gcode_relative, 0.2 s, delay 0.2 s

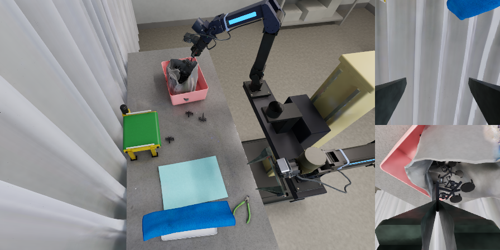R 309 -496 231, 39 -31 -87, 60 80 -2, 4. L 247 251 290, 99 -1 -10, 0 100 -9, 86. Camera 514 405 934, -10 -53 -84, -98 19 0

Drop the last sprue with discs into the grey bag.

T1 G91 G1 X0.5 Y-0.1 Z0.7 A-0.1 B-0.1 C-0.2 S0.0
